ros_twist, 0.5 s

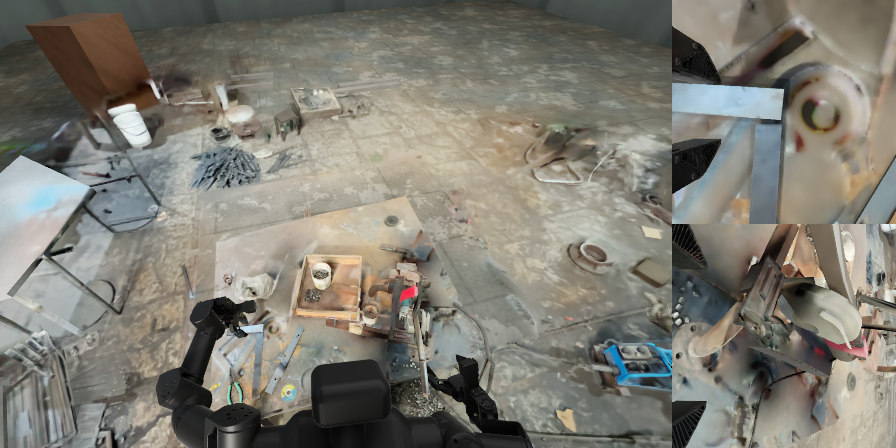R 268 -340 234, 79 19 -58, 24 -97 1, 108. L 481 430 50, 3 -18 -98, -99 -14 -1, 52. Camera -62 7 1299, 68 0 -73, -3 -100 -3

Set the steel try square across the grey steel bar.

right_twist: {linear: {x: 0.000, y: 0.000, z: 0.000}, angular: {x: 0.00, y: 0.00, z: 0.00}}
right_gripper: {position: 0.108}
left_twist: {linear: {x: 0.014, y: 0.014, z: -0.002}, angular: {x: 0.02, y: 0.02, z: -0.07}}
left_gripper: {position: 0.057}
